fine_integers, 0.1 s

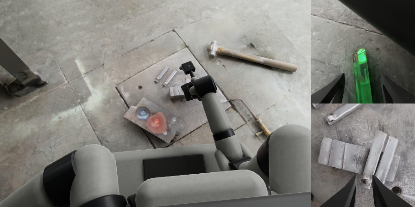R 443 -117 80, 36 11 -93, 29 -96 0, 21. L 71 285 15, 48 -57 -67, -73 -68 5, 48. Camera 28 69 985, 38 -4 -92, -10 -100 0
44319,-11718,8009,-30003,-4515,-5839,2100,7117,28476,1518,23708,-10074,10309,4794

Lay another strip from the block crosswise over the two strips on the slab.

44249,-11808,7805,-29979,-4461,-5855,2170,7110,28490,1521,23712,-10071,10310,4957
